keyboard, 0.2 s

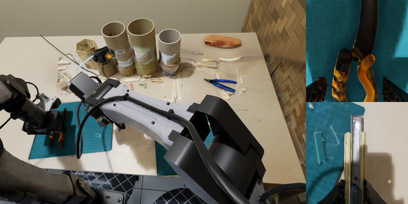R -174 514 261, -19 91 37, 90 1 44, 21. L -400 548 214, -1 100 -4, 100 1 8, 61. Camera 572, -7 86 50, 100 8 0

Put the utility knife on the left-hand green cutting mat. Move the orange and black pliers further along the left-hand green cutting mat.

R> a32 f7 s15 e8 x21 L> z3
